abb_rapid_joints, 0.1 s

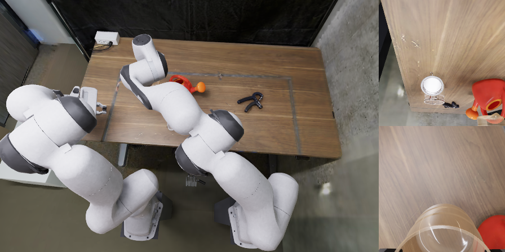R joints 63 47 -33 -73 25 113 8, 558 239 202, 0 -1 -100, 92 -40 0, 58. L joints 42 19 4 -123 -45 94 15, 404 460 187, 14 -86 -50, 99 17 0, 9. Camera -35 25 1100, 38 2 -92, 6 -100 0
T_ROB_R: MoveAbsJ [63.4,47.5,-32.6,-73.3,25.3,113.5,7.8], vmax, fine, tool0;
T_ROB_R: g_MoveTo 57.6;
T_ROB_L: MoveAbsJ [42.3,18.6,3.5,-123.1,-45.5,93.6,15.3], vmax, fine, tool0;
T_ROB_L: g_MoveTo 9.0;

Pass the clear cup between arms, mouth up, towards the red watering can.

T_ROB_R: MoveAbsJ [60.8,52.5,-28.8,-66.2,24.3,113.0,-2.3], vmax, fine, tool0;
T_ROB_R: g_MoveTo 55.8;
T_ROB_L: MoveAbsJ [42.3,18.6,3.5,-123.1,-45.5,93.6,15.4], vmax, fine, tool0;
T_ROB_L: g_MoveTo 8.8;
